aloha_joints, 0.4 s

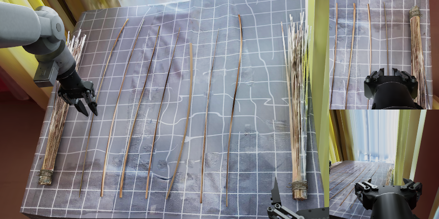R joints -132 75 35 135 9 7 -3, 300 -218 177, 96 15 -25, 16 -99 2, 102. L joints -34 -71 144 -63 15 -45 2, 533 324 16, -10 0 -99, -4 100 0, 26. Camera -8 -197 869, 52 30 -80, 14 -96 -26
[-0.602, -1.243, 2.511, -1.108, 0.255, -0.781, 0.030, 0.26, -2.312, 1.311, 0.611, 2.353, 0.153, 0.116, -0.045, 1.00]

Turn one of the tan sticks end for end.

[-0.575, -1.246, 2.506, -1.085, 0.257, -0.776, 0.024, 0.26, -2.312, 1.311, 0.611, 2.353, 0.153, 0.116, -0.045, 1.00]
